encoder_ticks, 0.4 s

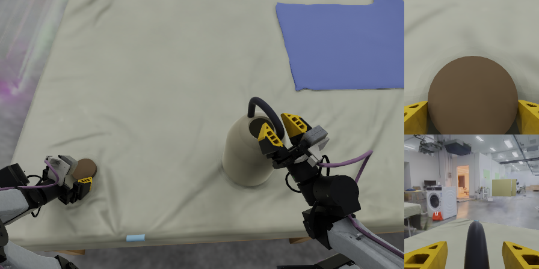R joints 20 65 17 67 -9 4, 311 -167 304, 82 47 32, 50 -87 -1, 47. L joints 34 101 30 8 49 56, 307 365 13, 66 -47 -58, -57 -82 1, 70. Camera 5 13 822, 47 -3 -88, -2 -100 2
2274,2787,2237,2816,1943,2091,47,2435,3200,2385,2139,2609,2687,70

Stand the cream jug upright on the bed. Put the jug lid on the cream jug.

2241,2533,2414,2162,1902,2047,48,2438,3144,2402,2061,2613,2690,64
